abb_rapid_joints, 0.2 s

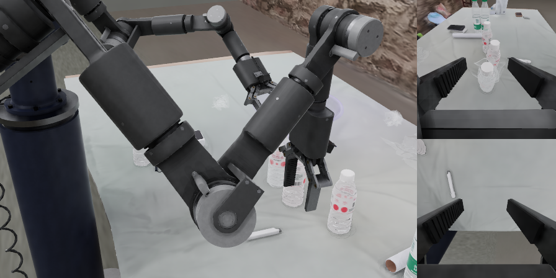R joints -57 63 88 -103 34 136 12, 451 -421 261, -3 0 -100, -1 -100 0, 74. L joints -125 -91 129 -69 -60 58 51, 627 -8 215, 18 -80 -57, -98 -20 -1, 72. Camera 41 -1032 784, 30 82 -48, 94 -35 0
T_ROB_R: MoveAbsJ [-56.6,62.8,88.0,-103.4,34.4,135.8,11.9], vmax, fine, tool0;
T_ROB_R: g_MoveTo 74.3;
T_ROB_L: MoveAbsJ [-124.9,-90.8,128.7,-69.4,-60.2,57.6,51.3], vmax, fine, tool0;
T_ROB_L: g_MoveTo 72.5;

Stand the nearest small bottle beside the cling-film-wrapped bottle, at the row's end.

T_ROB_L: g_MoveTo 74.5;
